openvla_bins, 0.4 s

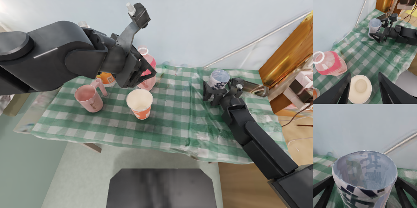R 248 -90 573, -17 -81 56, 98 -15 8, 99. L -24 -92 350, 62 -4 78, 55 73 -41, 46. Base. Camera 521, 0 -50 -87

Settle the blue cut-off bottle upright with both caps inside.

129 137 129 125 128 129 255 128 128 128 128 128 128 118 128 128 128
